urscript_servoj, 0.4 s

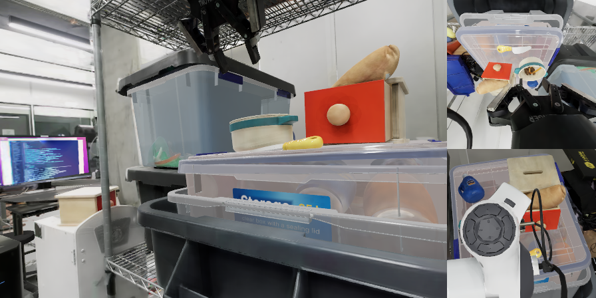R joints 3 -17 -2 -133 -1 153 -5, 599 7 404, 59 2 -81, -9 100 -4, 53. Camera 273 -235 269, 75 66 -2, 66 -75 -5
servoj([0.0534, -0.2911, -0.0432, -2.3195, -0.0092, 2.6628, -0.0887])
rq_move(97)

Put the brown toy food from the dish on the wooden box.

servoj([0.0980, -0.0363, -0.0751, -2.0953, 0.0349, 2.6123, -0.3335])
rq_move(98)
